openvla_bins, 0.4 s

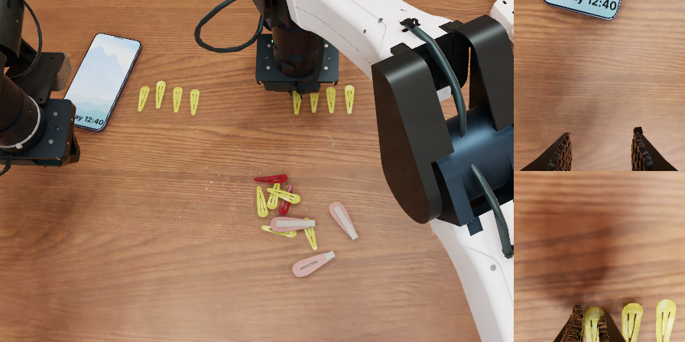R 56 -115 814, 7 29 95, 100 2 -8, 12. L -236 -20 695, 6 29 96, 100 4 -7, 36. Camera 699, -6 -44 -90

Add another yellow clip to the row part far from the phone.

128 127 128 128 128 128 72 128 128 128 128 128 128 96
